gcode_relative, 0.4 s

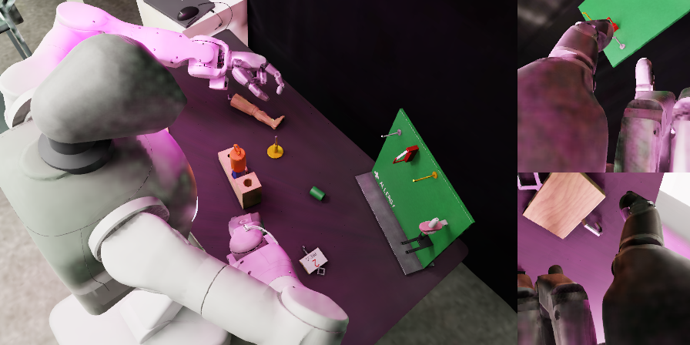R 223 -172 50, 4 -4 -100, -70 -71 0, 83, tips -61 -49 201, -59 -149 199, -26 -78 97, -6 -81 91, 13 -87 80. L 518 53 251, -9 -90 -43, 98 -1 -20, 35, tips -51 76 194, -51 120 194, -28 80 95, -8 83 91, 11 89 81. Camera -20 -527 1156, 33 39 -86, 77 -64 0

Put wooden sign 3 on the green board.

T1 G91 G1 X1.7 Y-1.0 Z-5.0 A0.0 B0.0 C0.0 S78.5
T1 M100 (thumb) 1.0 -2.5 0.4
T2 G91 G1 X0.0 Y0.0 Z0.0 A0.0 B0.0 C0.0 S37.1
